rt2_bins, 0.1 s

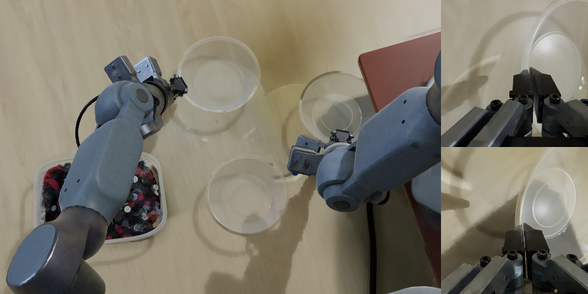R 414 -250 66, 40 -23 -89, 77 -44 46, 2. L 621 5 48, 34 -41 -85, 16 -86 48, 3. Camera 110 79 1428, 26 -8 -96, -29 -96 0

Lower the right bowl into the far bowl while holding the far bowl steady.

0 128 129 130 128 128 128 255 127 128 127 127 129 129 255
